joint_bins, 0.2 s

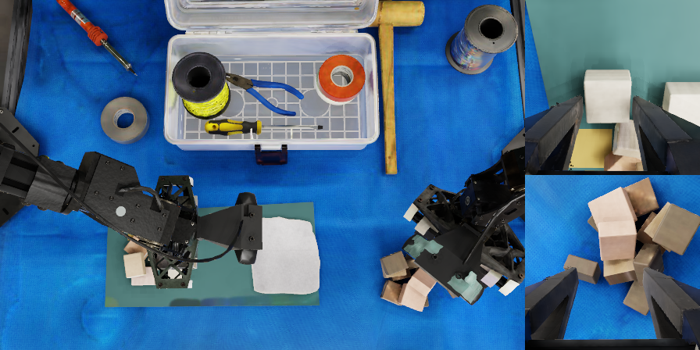R joints 15 -18 52 32 47 -52, -138 -236 90, -42 12 -90, 65 73 -21, 43. L joints -16 13 27 -1 53 -18, -99 134 26, 0 4 -100, -100 -3 0, 29. Camera -159 6 785, 20 1 -98, 1 -100 -1

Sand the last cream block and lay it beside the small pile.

128 128 128 128 127 128 171 128 128 128 128 128 128 0
